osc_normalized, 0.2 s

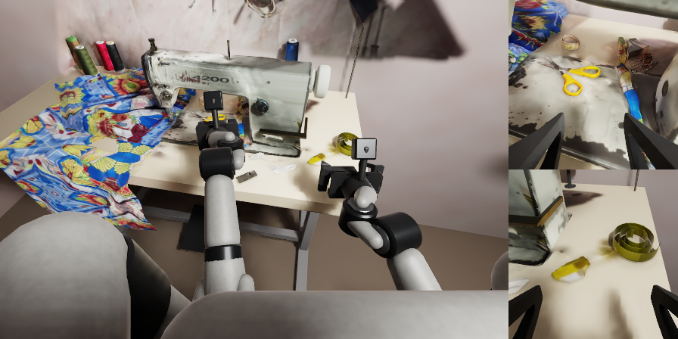R 493 -157 62, 96 0 -27, 0 -100 0, 89. L 630 152 80, 94 10 -32, 11 -99 3, 49. Base. Camera 62 57 494, 70 0 -72, 0 -100 0

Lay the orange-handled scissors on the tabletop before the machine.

[0.000, 0.000, 0.000, 0.000, 0.000, 0.000, -0.98, 0.068, 0.091, -0.099, -0.004, 0.076, 0.061, -0.08, 0.000, 0.000, 0.000]
